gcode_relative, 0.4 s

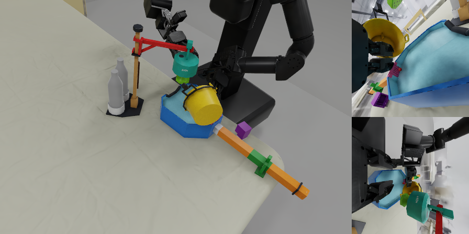R 230 61 198, 0 90 -44, 100 0 0, 41. L 303 261 129, 74 47 -48, -66 44 -60, 6. Camera 989 687 865, -52 -46 -72, -75 65 13

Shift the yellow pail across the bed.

T1 G91 G1 X0.0 Y0.0 Z0.0 A0.0 B0.0 C0.0 S40.2
T2 G91 G1 X0.0 Y0.0 Z0.0 A0.0 B0.0 C0.0 S0.0
